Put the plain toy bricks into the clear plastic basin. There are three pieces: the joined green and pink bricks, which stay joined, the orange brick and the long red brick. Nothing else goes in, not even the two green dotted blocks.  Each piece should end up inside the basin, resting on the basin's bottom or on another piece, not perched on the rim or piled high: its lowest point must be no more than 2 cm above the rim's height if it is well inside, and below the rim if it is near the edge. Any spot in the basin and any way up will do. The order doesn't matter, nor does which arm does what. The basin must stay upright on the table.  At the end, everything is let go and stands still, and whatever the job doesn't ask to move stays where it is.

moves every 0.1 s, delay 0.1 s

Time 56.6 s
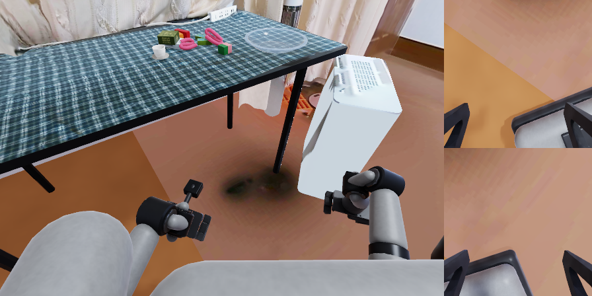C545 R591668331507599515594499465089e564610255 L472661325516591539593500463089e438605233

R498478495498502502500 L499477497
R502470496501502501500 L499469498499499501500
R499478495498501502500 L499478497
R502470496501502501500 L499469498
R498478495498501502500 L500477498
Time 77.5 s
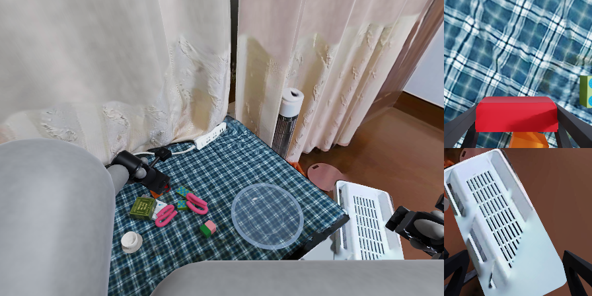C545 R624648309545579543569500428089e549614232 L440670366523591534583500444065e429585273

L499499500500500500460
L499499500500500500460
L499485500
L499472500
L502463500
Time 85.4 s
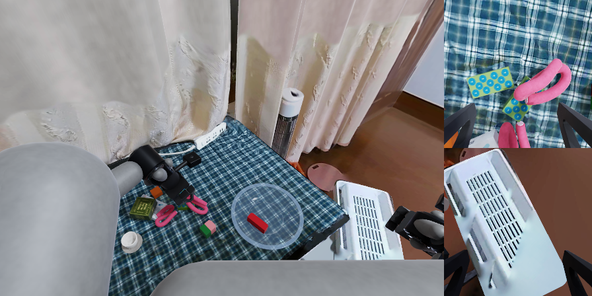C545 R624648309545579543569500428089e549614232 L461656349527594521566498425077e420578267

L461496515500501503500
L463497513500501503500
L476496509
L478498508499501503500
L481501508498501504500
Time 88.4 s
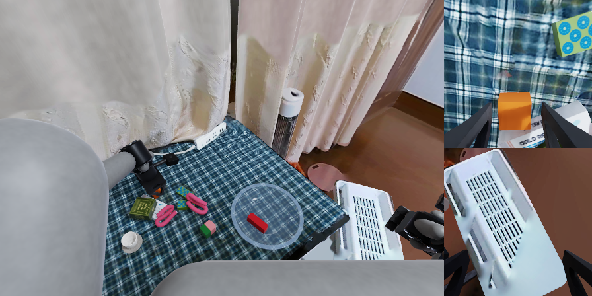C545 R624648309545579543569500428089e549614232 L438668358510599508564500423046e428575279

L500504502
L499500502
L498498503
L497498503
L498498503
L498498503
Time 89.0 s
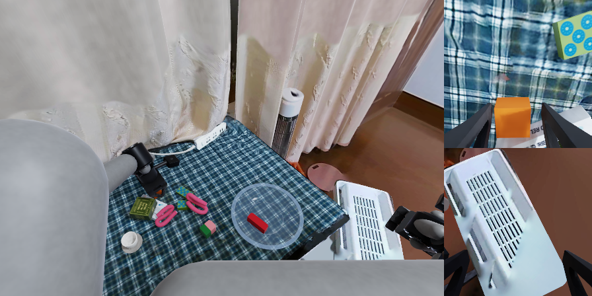C545 R624648309545579543569500428089e549614232 L438669358510599508564500423046e428576279

L498499502
hold
hold
hold
hold
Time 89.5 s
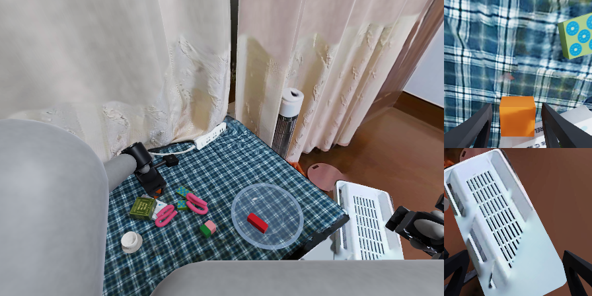C545 R624648309545579543569500428089e549614232 L438669358510599509564501423046e428576279

L500499500500500500460
L500499500500500500460
L500500500500500500469
L500499500500500500475
L500499500499500500475
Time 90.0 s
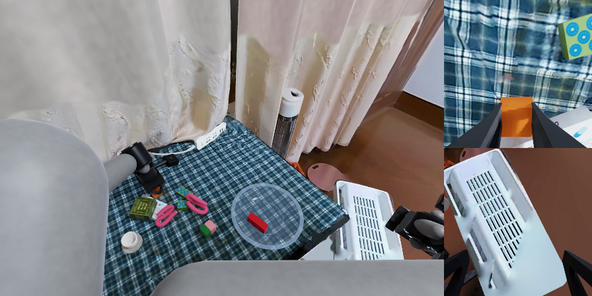C545 R624648309545579543569500428089e549614232 L438669359510599509564501423026e428576279

L500499499499500500475
L500487499502500496490
L501473499505500493490
L500464500507500493490
L498465498506499494490
L512474495504500495490
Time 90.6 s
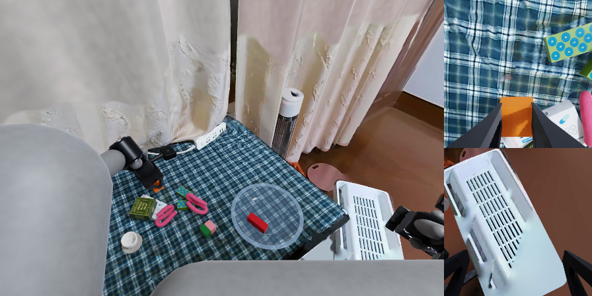C545 R624648309545579543569500428089e549614232 L440659359519597516564500423026e422573274

L523483491503500496490
L532493490
L534499491
L534500492
L543501491
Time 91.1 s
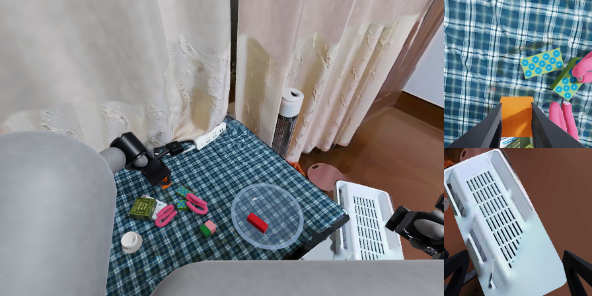C545 R624648309545579543569500428089e549614232 L451653357522595521565502424026e419573271

L543501491
L540500491
L541500491
L541500491
L540500491
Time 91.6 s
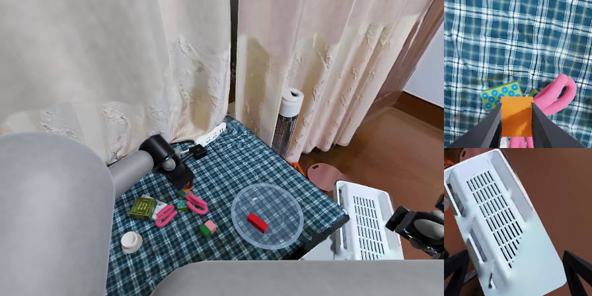C545 R624648309545579543569500428089e549614232 L469654353523595521564501424026e425579273

L540499491
L540499492
L540499492
L540499492
L540499492
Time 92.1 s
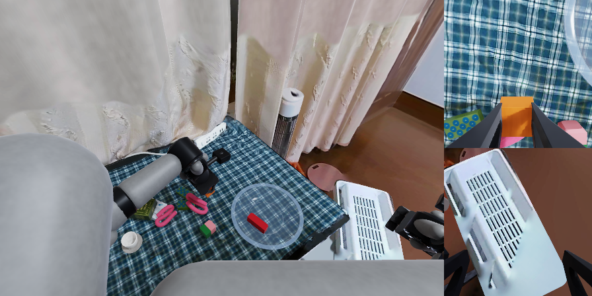C545 R624648309545579543569500428089e549614232 L489654349523595520564500423026e435586275

L540499492
L539499491
L538500491
L537501491
L538501491499500500490
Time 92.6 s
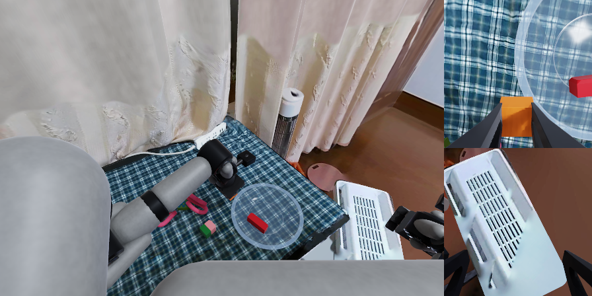C545 R624648309545579543569500428089e549614232 L507654346524595521564501423026e447592277

L538501491
L538505491498500501490
L534508491497500502490
L522505493e517498508
L513509496497501503490e512494510
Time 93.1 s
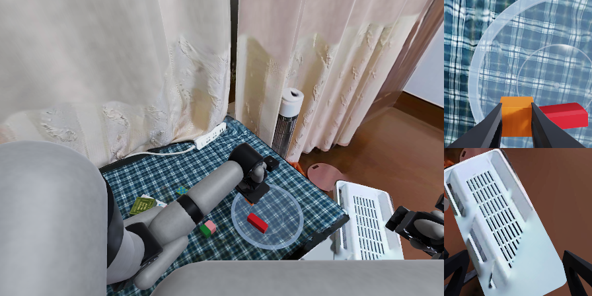C545 R624648309545579543569500428089e549614232 L523657342522596518565499424026e459596279

L506515498496501505490
L508513500497501504490
L511507498497501502490
L506506499497501502490
L503506500498501502490
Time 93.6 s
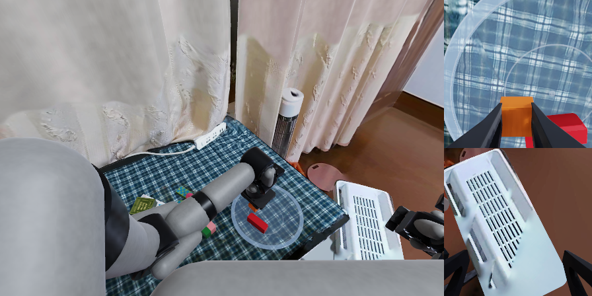C545 R624648309545579543569500428089e549614232 L524664341515598512565500424026e465594282

L503506499498501502490
L504506498e504491509
L504504499498501501490e504489510
L500504502499501503490
L500503502
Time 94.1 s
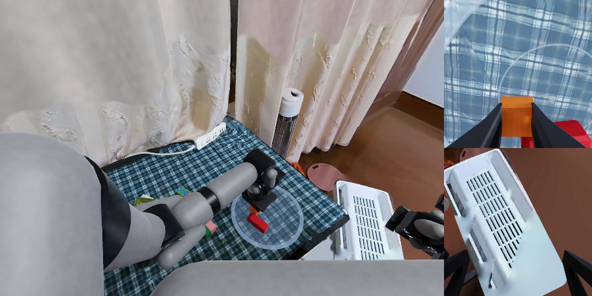C545 R624648309545579543569500428089e549614232 L525668341512599509565499424026e467592285

L503500500
hold
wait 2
L501500499499501500526
L500500499499500500526
L500500499499500500523
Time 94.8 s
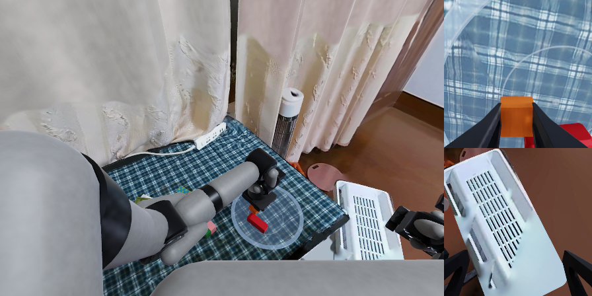C545 R624648309545579543569500428089e549614232 L525669341510599509565500424046e468591286

L501499500500500500505
hold
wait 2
L500485500503500497500
L500472501506500493500
L492468498508500491500
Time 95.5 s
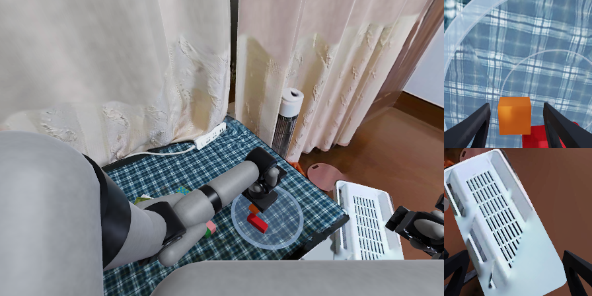C545 R624648309545579543569500428089e549614232 L527664342515598512564500423050e466592285

L479475493507499493500
L466488487504498496500
L462496485502499498500
L460502484502499499500e459495480
L461502484
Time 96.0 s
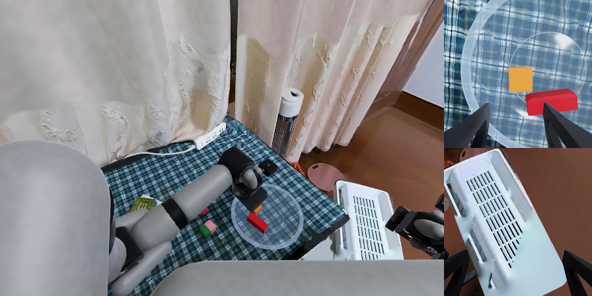C545 R624648309545579543569500428089e549614232 L516655336527594521563499423050e447594274

L461501485502499500500
L462500485502499499500
L463501483501499499500
L463502483501500499500
L477501489
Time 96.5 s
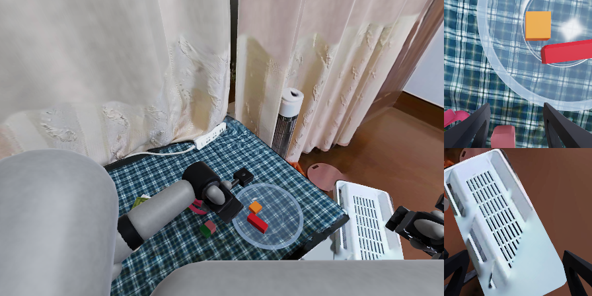C545 R624648309545579543569500428089e549614232 L499655330528593524564501423050e431590265

L479502490
L482500491501500498500
L478502491
L484503491
L490502494
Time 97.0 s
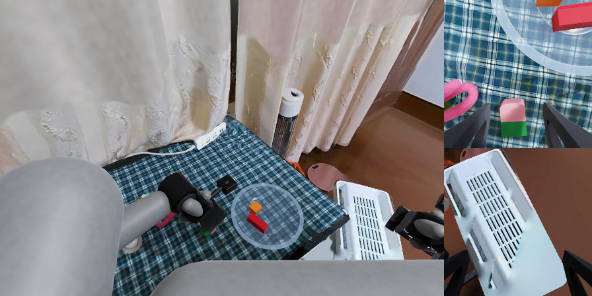C545 R624648309545579543569500428089e549614232 L489657325529593525564501423050e423586259

L493502496
L491504496
L492504496501500499500
L492503498
L492503497e494490500
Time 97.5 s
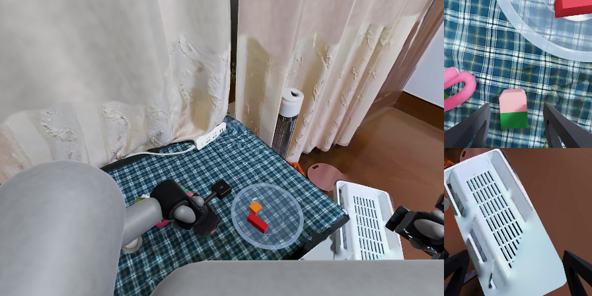C545 R624648309545579543569500428089e549614232 L487659324530592525564500423050e420584257

L493502498e494490501
L493502497
L493501500
L496500500
L497500500
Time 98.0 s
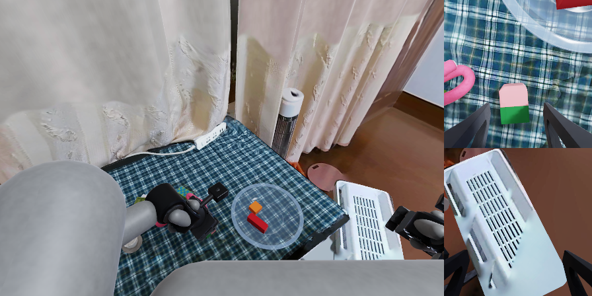C545 R624648309545579543569500428089e549614232 L486660323531592525564499423050e419582256

L497500500
L497500500
L498500500
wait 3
L500505500500496500506
L500512500500492499506
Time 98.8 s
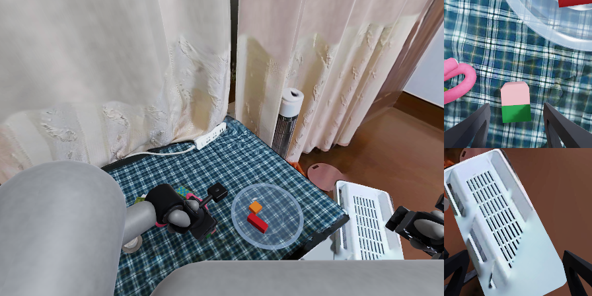C545 R624648309545579543569500428089e549614232 L484660323530592526565500424051e419582256

L503515500500494499500
L505512500
L504508502
L503504501
L504504500
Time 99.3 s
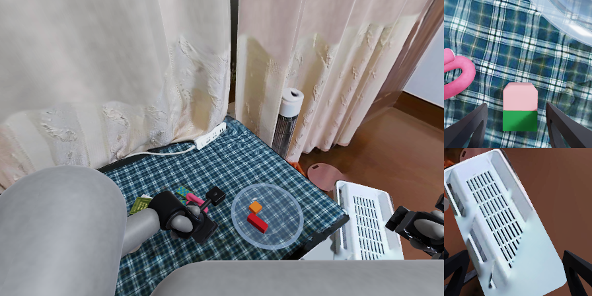C545 R624648309545579543569500428089e549614232 L484666323528592528570501428055e421586255

L504505500
L504507499
L505507499
L505505499
L506502498e504506496
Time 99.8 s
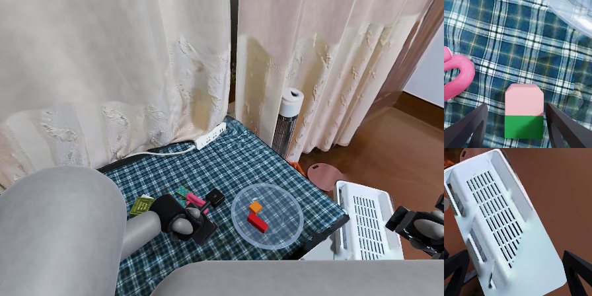C545 R624648309545579543569500428089e549614232 L483669324527592529570502429055e422587255

L506500499e503505496
L505499499
L504496502
L503496503
L503497502
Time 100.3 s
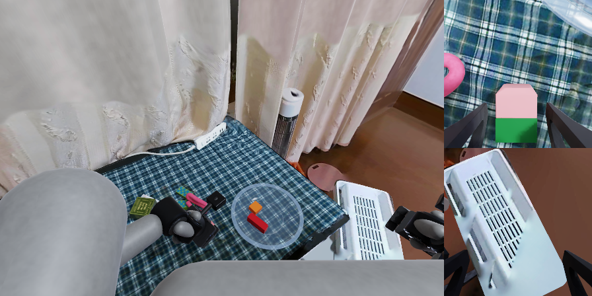C545 R624648309545579543569500428089e549614232 L484670322528592528570500428055e422588254

L502498501
L501498500
hold
hold
hold
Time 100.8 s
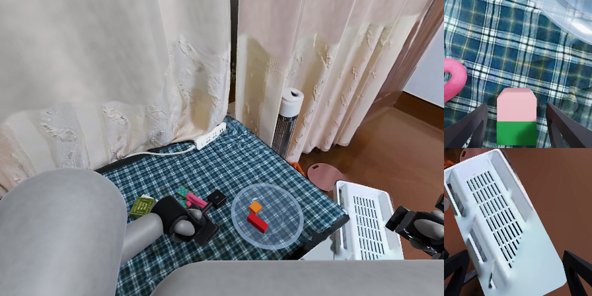C545 R624648309545579543569500428089e549614232 L485670323529591528569500428055e423588254

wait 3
L500499500500500500460
L500499500500500500460
L500499500500500500460
L499500500500500500470
L500500500500500500470
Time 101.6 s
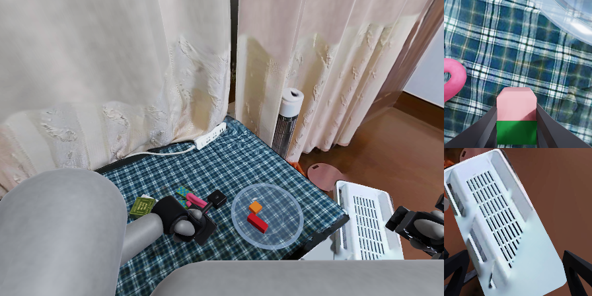C545 R624648309545579543569500428089e549614232 L485669323529591528569500428031e422588254

L500500500500500500470
L499487500
L500473500
L502465502
L502466503
L513473505
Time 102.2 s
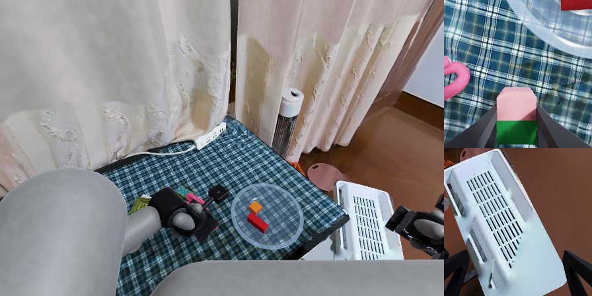C545 R624648309545579543569500428089e549614232 L487660322530592527569498428031e422587254

L524480507
L534489508
L539496507
L537500508
L536499508e534522507
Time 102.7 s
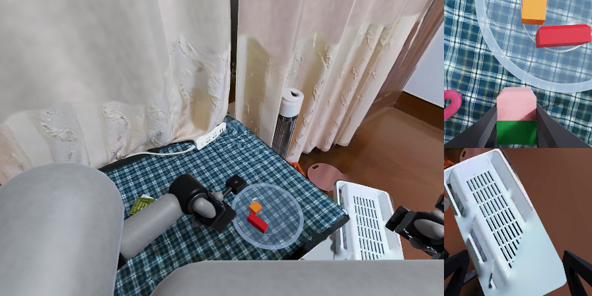C545 R624648309545579543569500428089e549614232 L500654325530592527569499428031e430593258

L537498508e535521506
L539499506
L539502502
L536501506
L536499508
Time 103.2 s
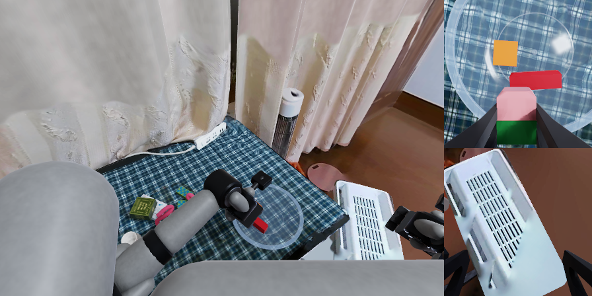C545 R624648309545579543569500428089e549614232 L517655328530591527569499428031e446601263

L537499507e537509505
L536501508e537508504
L537505504
L524507499
L514510501
